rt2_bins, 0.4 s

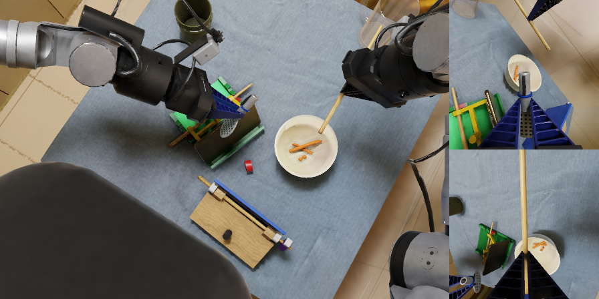R 482 -129 196, 6 29 -96, 3 -96 -29, 6. L 350 24 173, 31 -83 -46, -58 -55 60, 16. Camera 167 -56 904, 14 9 -99, 52 -85 0

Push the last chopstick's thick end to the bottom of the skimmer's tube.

0 117 172 133 145 122 132 255 105 136 128 112 160 140 255
